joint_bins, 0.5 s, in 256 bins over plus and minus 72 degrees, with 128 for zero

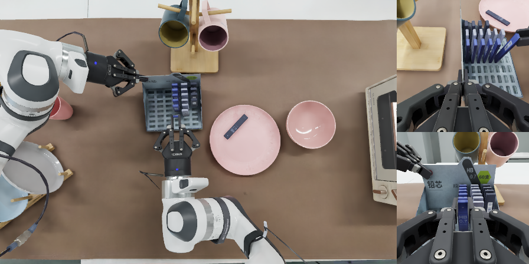R joints 55 26 -3 -116 -117 119 148, 562 62 112, 99 5 -11, 5 -100 -2, 18. L joints -1 29 -12 -91 -52 117 108, 681 156 129, 1 -77 -64, -100 -1 0, 3. Camera 439 -1 854, 12 0 -99, -1 -100 0

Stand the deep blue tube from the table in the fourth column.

124 126 129 130 132 138 123 1 128 128 128 128 128 128 128 0
